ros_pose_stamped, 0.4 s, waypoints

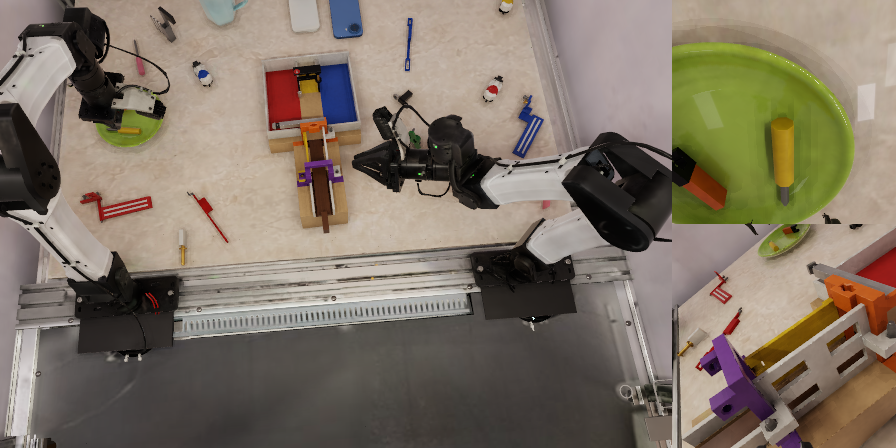R 211 -82 110, 26 92 -30, 78 -39 -48, 15. L 367 412 74, 3 13 -99, -99 14 -1, 34. Camera -143 -11 912, 28 -2 -96, -8 -100 0
right_pose: {position: {x: 0.2110, y: -0.0825, z: 0.1102}, orientation: {x: -0.750, y: -0.299, z: -0.361, w: 0.466}}
right_gripper: {position: 0.0149}
left_pose: {position: {x: 0.3668, y: 0.4116, z: 0.0737}, orientation: {x: -0.656, y: 0.752, z: 0.040, w: 0.053}}
left_gripper: {position: 0.0345}

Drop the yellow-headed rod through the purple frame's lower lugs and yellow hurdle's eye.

right_pose: {position: {x: 0.2109, y: -0.0825, z: 0.1102}, orientation: {x: -0.750, y: -0.299, z: -0.361, w: 0.467}}
right_gripper: {position: 0.0145}
left_pose: {position: {x: 0.3720, y: 0.4097, z: 0.0414}, orientation: {x: -0.654, y: 0.753, z: 0.039, w: 0.056}}
left_gripper: {position: 0.0350}
